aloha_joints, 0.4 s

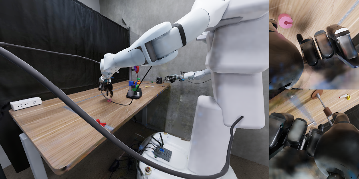R joints -104 -27 33 -91 1 29 4, 350 -503 81, 64 58 -50, -67 74 -1, 33, tips -24 -140 245, -22 -183 245, -5 -143 145, 21 -137 143, 37 -147 131. L joints 32 58 35 -88 43 -20 -24, 582 274 49, 0 0 -100, 97 -22 0, 50, tips -47 137 233, -47 198 231, -20 155 132, 0 156 130, 15 166 116. Camera 20 779 294, 52 -82 -26, -84 -54 0
[0.566, 1.018, 0.609, -1.531, 0.752, -0.353, -0.427, 0.52, -0.047, 0.137, 0.233, -0.047, 0.198, 0.231, -0.020, 0.155, 0.132, 0.000, 0.156, 0.130, 0.015, 0.166, 0.116, -1.824, -0.479, 0.585, -1.583, 0.019, 0.504, 0.072, 0.34, -0.024, -0.140, 0.245, -0.022, -0.183, 0.245, -0.005, -0.143, 0.145, 0.021, -0.137, 0.143, 0.037, -0.147, 0.131]

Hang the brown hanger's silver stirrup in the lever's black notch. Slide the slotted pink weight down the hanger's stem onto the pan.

[0.557, 0.995, 0.635, -1.470, 0.789, -0.379, -0.374, 0.55, -0.047, 0.137, 0.233, -0.047, 0.197, 0.231, -0.020, 0.155, 0.132, 0.000, 0.156, 0.130, 0.015, 0.166, 0.116, -1.746, -0.540, 0.543, -1.459, 0.027, 0.584, 0.132, 0.37, -0.024, -0.140, 0.244, -0.022, -0.182, 0.245, -0.005, -0.142, 0.145, 0.021, -0.138, 0.143, 0.037, -0.147, 0.131]
